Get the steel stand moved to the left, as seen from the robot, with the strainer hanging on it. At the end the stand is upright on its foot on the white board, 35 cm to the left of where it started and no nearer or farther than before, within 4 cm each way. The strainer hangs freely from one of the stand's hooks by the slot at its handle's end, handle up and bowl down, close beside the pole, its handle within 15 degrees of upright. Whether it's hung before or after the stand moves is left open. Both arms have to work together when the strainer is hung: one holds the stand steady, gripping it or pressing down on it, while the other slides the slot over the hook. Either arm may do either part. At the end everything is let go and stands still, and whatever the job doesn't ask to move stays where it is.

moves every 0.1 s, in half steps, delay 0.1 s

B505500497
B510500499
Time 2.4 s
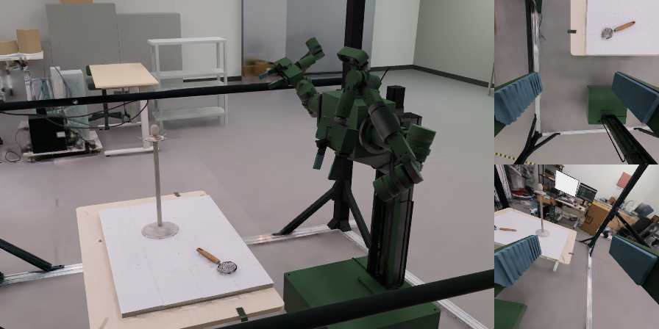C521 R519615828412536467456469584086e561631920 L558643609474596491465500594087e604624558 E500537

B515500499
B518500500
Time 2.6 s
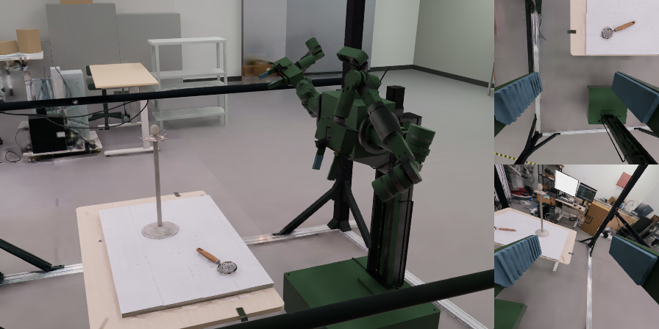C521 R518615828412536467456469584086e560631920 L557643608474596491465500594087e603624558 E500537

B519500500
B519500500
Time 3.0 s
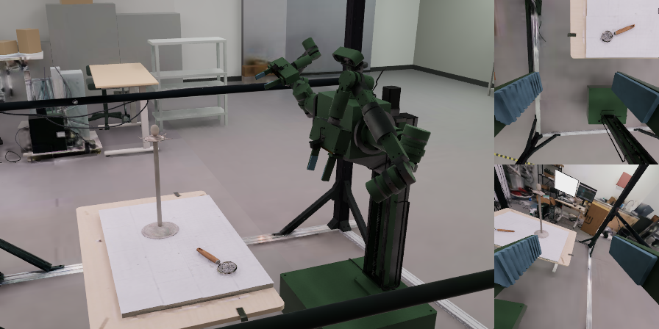C521 R514615826412536467456469584086e556631918 L552643607474596491465500594087e599624556 E500537

B519500500
B519500500
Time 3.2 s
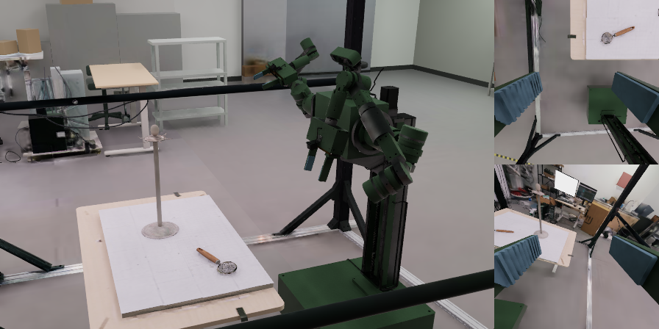C521 R511615825412536467456469584086e554631917 L550643606474596491465500594087e597624555 E500537

B519500500
B519500500
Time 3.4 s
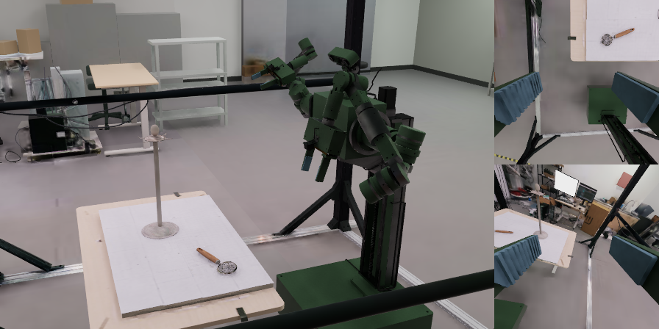C521 R509615824412536467456469584086e551631917 L548643605474596491465500594087e594624554 E500537

B519500500
B519500500
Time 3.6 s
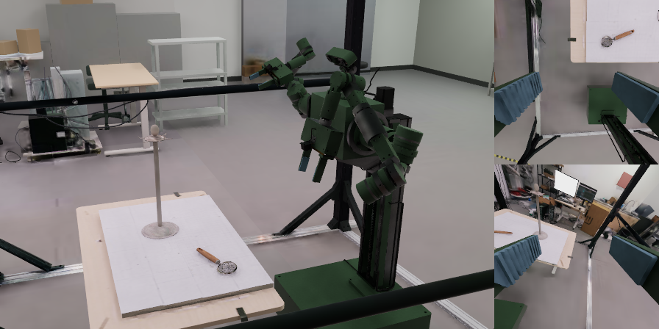C521 R507615823412536467456469584086e549631916 L545643604474596491465500594087e592624553 E500537

B519500500
B519500500
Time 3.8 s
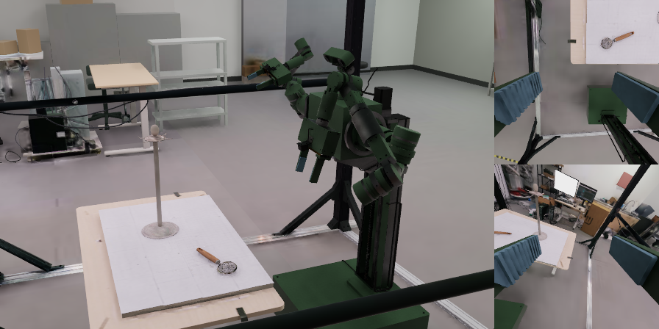C521 R504615823412536467456469584086e547631915 L543643603474596491465500594087e590624552 E500537

B519500500
B520500500
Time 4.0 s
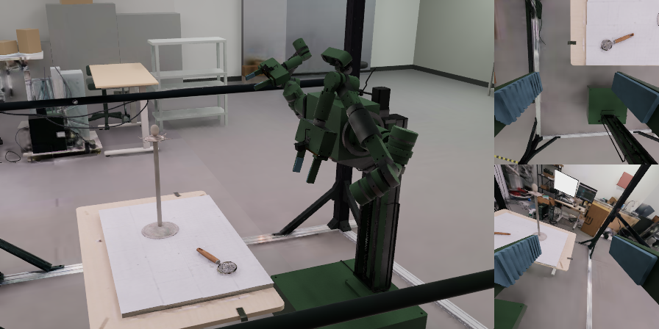C521 R502615822412536467456469584086e544631914 L541643602474596491465500594087e587624552 E500537

B520500500
B520500500
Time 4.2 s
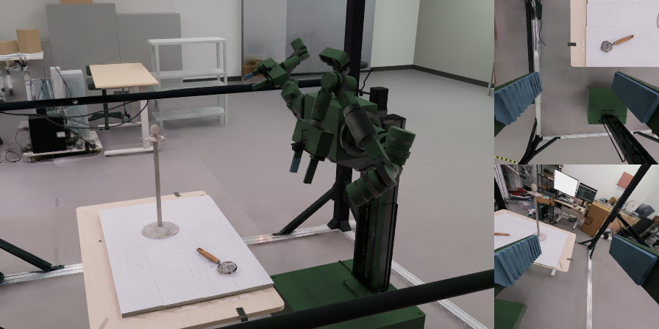C521 R500615821412536467456469584086e542631913 L538643602474596491465500594087e585624551 E500537

B519500500
B519500500
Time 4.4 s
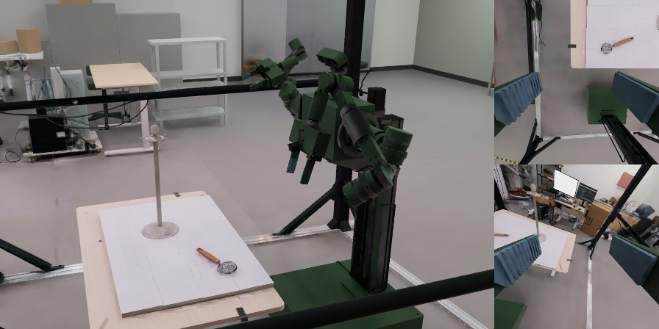C521 R497615820412536467456469584086e540631912 L536643601474596491465500594087e583624550 E500537

B519500500
B519500500
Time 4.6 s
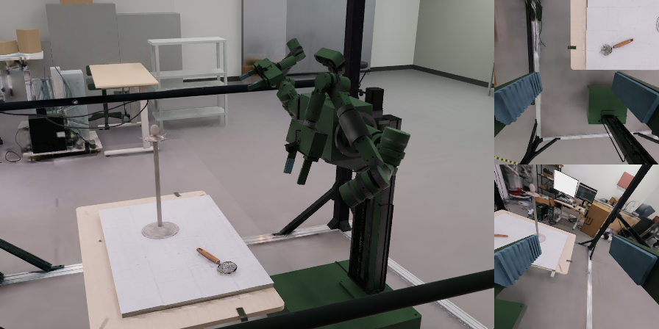C521 R495615819412536467456469584086e537631911 L534643600474596491465500594087e580624549 E500537

B514500500
B509500500
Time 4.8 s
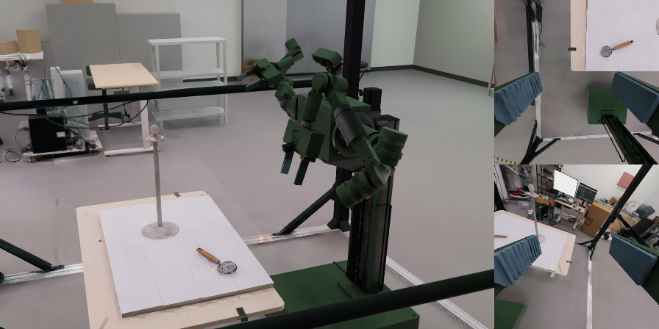C521 R493615818412536467456469584086e535631911 L531643599474596491465500594087e578624548 E500537

hold
hold
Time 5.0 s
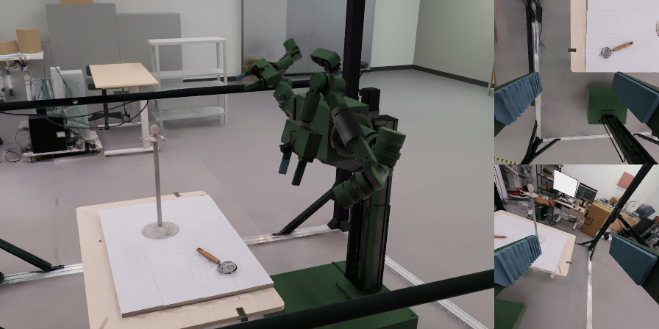C521 R492615818412536467456469584086e534631910 L530643598474596491465500594087e577624548 E500537

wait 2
R491502490 L493510506500504500500
R482504480 L487518512500508500500
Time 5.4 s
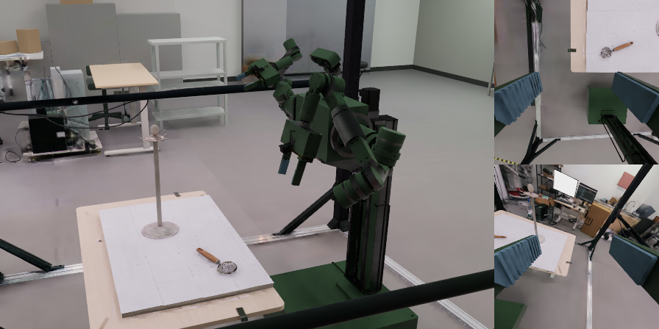C521 R491615817412535467456469584086e534630910 L530643598474596491465500594087e577624548 E500537

R458512459496498499500 L469540525499516497500e502500501
R439518441494498500500 L454558536500524496500e495504502
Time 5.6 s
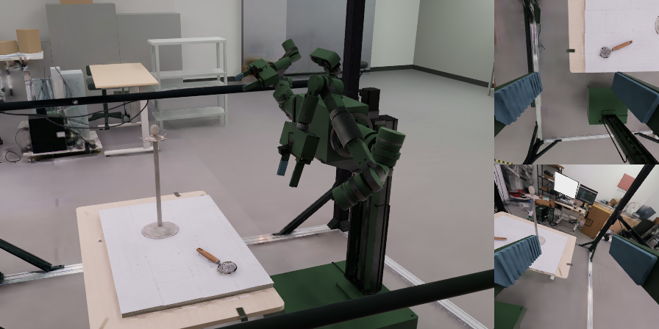C521 R487615813413534465455470584086e535628910 L527647601475596492472500596087e576625548 E500537

R424526423494498500500 L443574545500530496493
R414532410494498500500 L435586553500534496493
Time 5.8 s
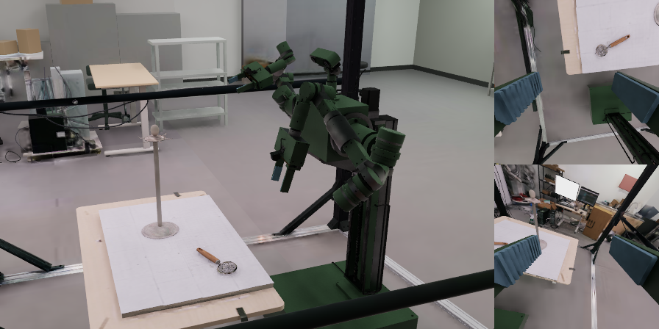C521 R481617807413533464455472585086e537622909 L522652604475597494479501598086e574626548 E500537

R412542409496498499500 L434592556502536494492
R417550409498496499500 L431592558501536496494
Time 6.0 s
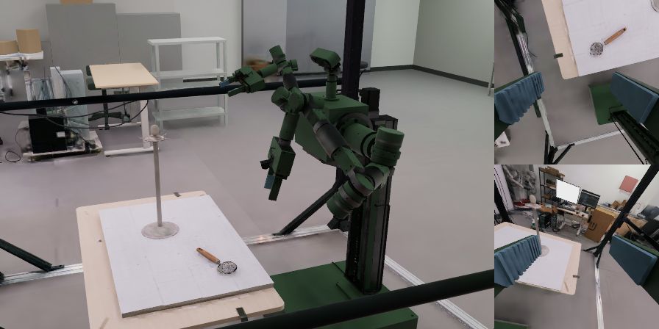C521 R472619797413531462455476586086e541607906 L515661610476597497492501600082e569631550 E500537

R423558409498496499500 L431592558501536498493
R427564409499496497500 L432592558501538498494
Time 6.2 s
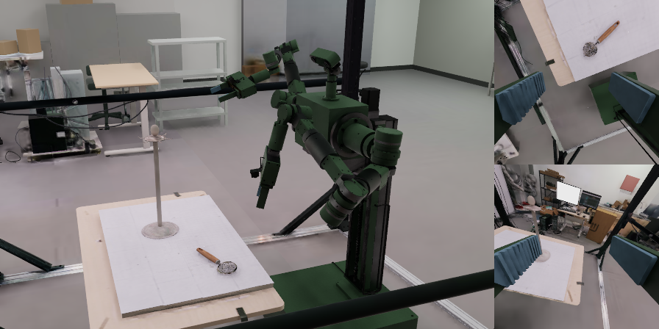C521 R463624788412529462455478586086e539585896 L508671616476597501506501600078e564637553 E500537

R432568408499494497500 L432592558501538496494
R436574408496494499500 L434592559501536498495
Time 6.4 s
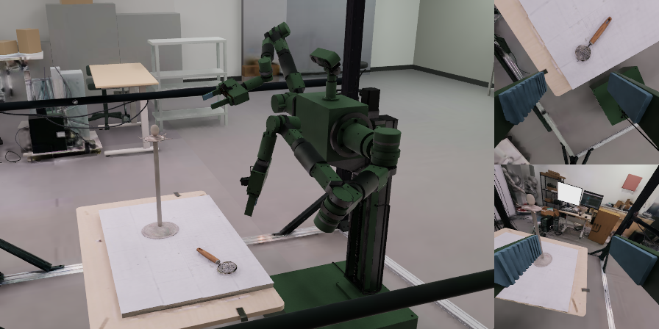C521 R453631776413528459453480586086e519567876 L498683624478597505524500597075e557644557 E500537

R443582411494496498500 L434592559501536498493
R449586413494496498500 L434592559501536498494
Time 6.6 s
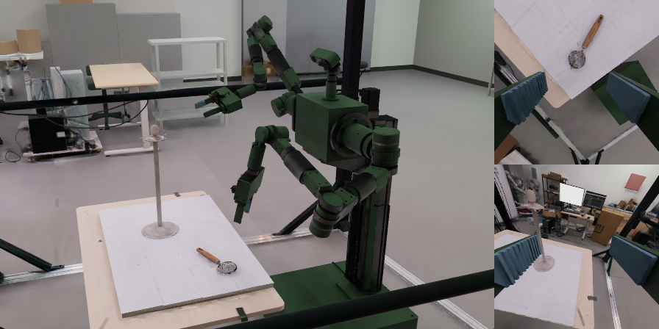C521 R448637769414528458452482586086e503564864 L493690628479597508534500594073e554648560 E500537

R453592414494494500500 L432592558502536501493
R457598416494494500500 L433592559502536501494
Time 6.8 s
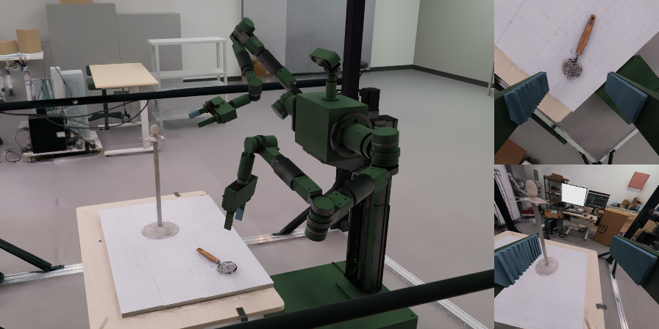C521 R443645760414526456451484586086e485568848 L486699634480597511547500588070e550653564 E500537

R464604418494496498495e382592371 L437588555502534501494
R468606420493496497495e404600379 L437584554503534503495
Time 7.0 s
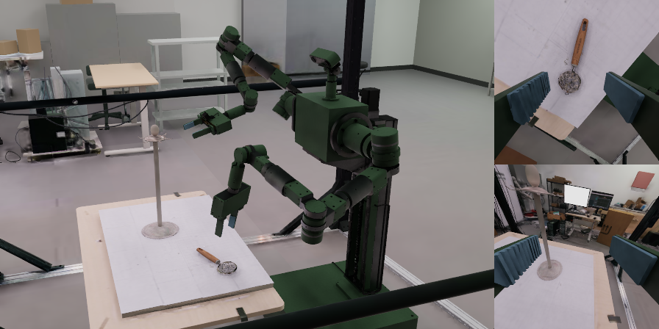C521 R437657749415524453449487585083e468580832 L477711641482597515561499579066e545658570 E500537

R474612420492496499500 L449570545501528503494
R477616423494496500500 L458558538502522501495
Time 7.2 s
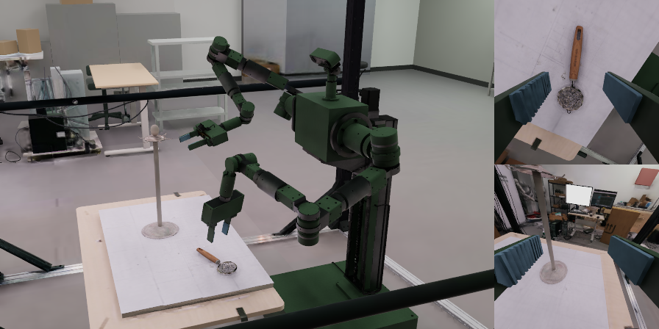C521 R434665743415523452449490585082e461588823 L472717645482597517567499574064e542661574 E500537

R480622422494496500500 L471538526502516501500
R481622425492496499500 L484522515500508500500
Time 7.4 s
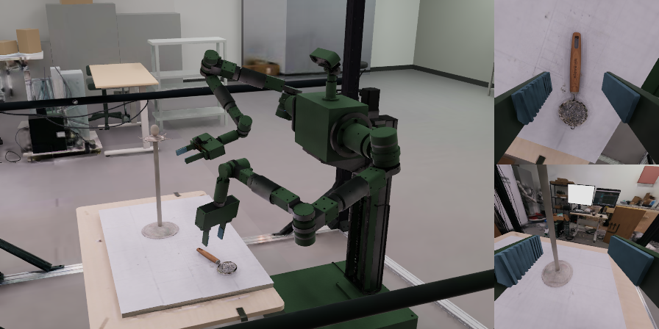C521 R432677734416521450448492585082e455601813 L468722648483597519573499569063e540663577 E500537

R484618428492496497494 L493510506
R485612431494496500495
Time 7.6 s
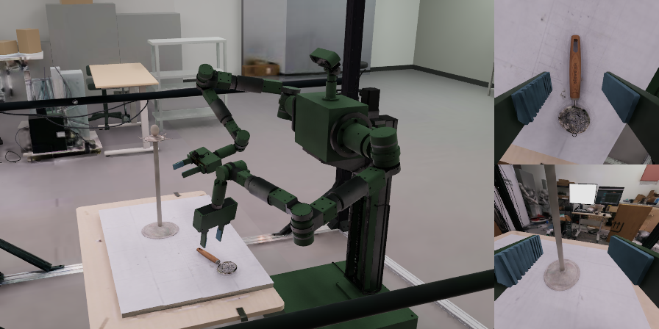C521 R429692725417520448447495584079e451617803 L467724650484597519574499567063e539664579 E500537

R487592442494496500500
R491574454
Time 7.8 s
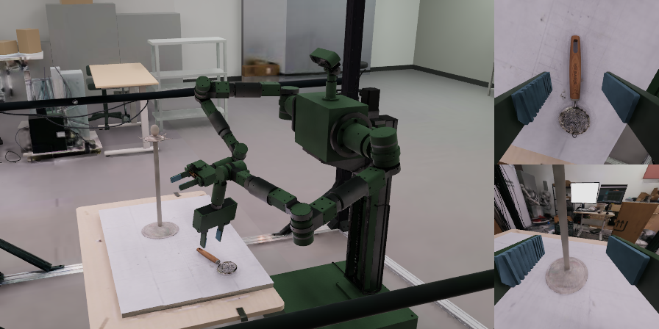C521 R427703719417519447446497584078e450626798 L467724650484597519574499567063e539664579 E500537

R494548470498500499500
R497530480
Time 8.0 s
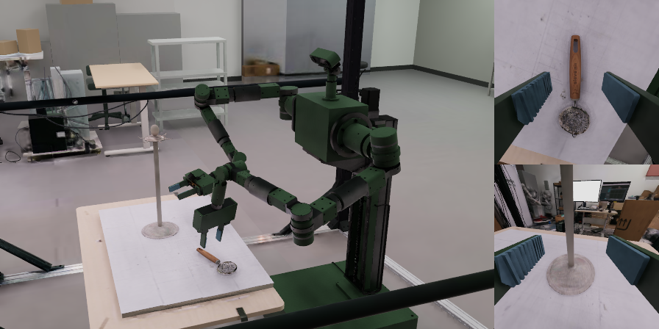C521 R426707716417518447445497584078e450631796 L467724650484597519574499567063e539664579 E500537

R499514491
R501504498
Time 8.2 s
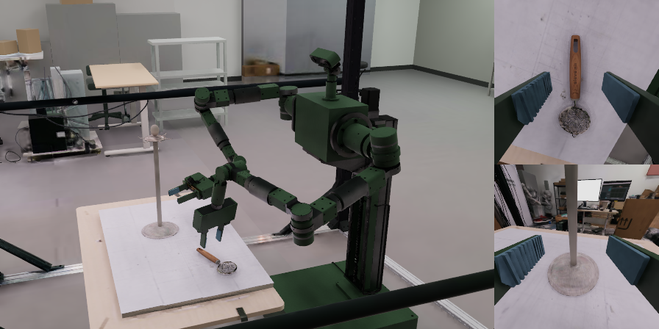C521 R426709714417518447445497584078e450633794 L467724650484597519574499567063e539664579 E500537

hold
hold
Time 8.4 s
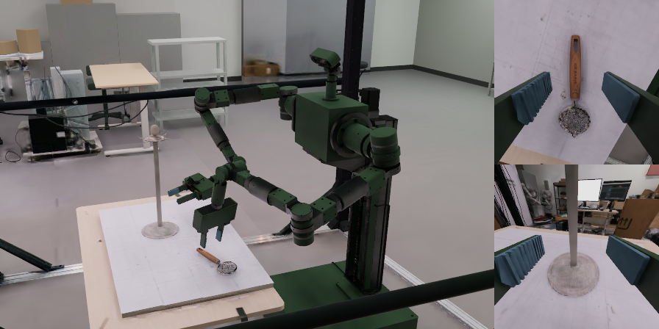C521 R426709714417518447445497584078e450634794 L467724650484597519574499567063e539664579 E500537

R490500492498500499492 L497508503502500501493
R481500482498498499492 L493518506502500501493
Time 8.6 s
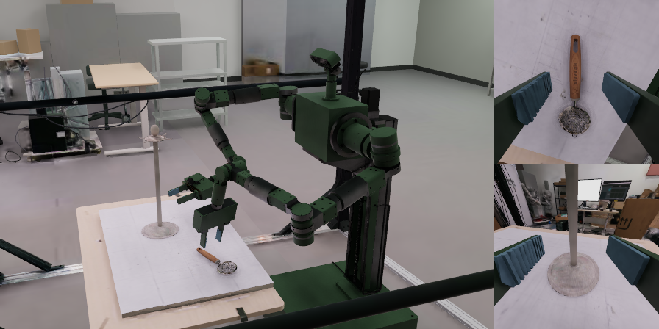C521 R426709714417518447445498584075e450634794 L467725650484597520574499567061e539664579 E500537

R466500470497498501482 L490532509500502500487
R455500460499500502484 L487542512500502500489
